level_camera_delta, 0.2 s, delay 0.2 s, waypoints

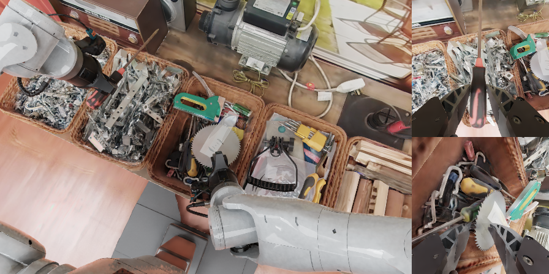R 37 718 137, -10 79 60, -11 -61 78, 37. L -243 592 313, 15 97 21, 81 0 -58, 29. Camera 779, 0 96 29, 100 0 0

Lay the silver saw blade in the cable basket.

R502501502500500499463 L500500500500499500471
